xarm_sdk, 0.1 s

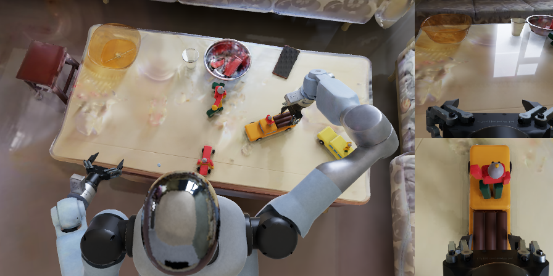R 482 -393 53, -5 14 -99, 95 32 0, 61. L 305 327 140, 79 -22 -58, -27 -96 1, 103. Camera -12 -42 1298, 31 -1 -95, -2 -100 0
right.set_servo_cartesian([481.9, -392.7, 52.8, 180.0, -8.8, 109.0])
right.set_gripper_position(499)
left.set_servo_cartesian([305.3, 326.6, 140.1, 179.5, -54.8, -15.3])
left.set_gripper_position(850)

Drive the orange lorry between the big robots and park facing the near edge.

right.set_servo_cartesian([483.1, -391.7, 51.9, 179.9, -8.8, 109.0])
right.set_gripper_position(403)
